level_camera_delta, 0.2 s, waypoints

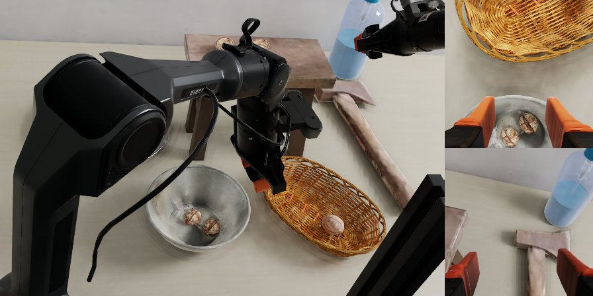R 344 459 756, -23 63 74, 93 -9 37, 66. L 139 585 523, 18 98 11, 35 4 -93, 43. Camera 704, 10 71 70, 99 -14 0

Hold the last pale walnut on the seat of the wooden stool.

R556557478469503500501 L591502495503565494501
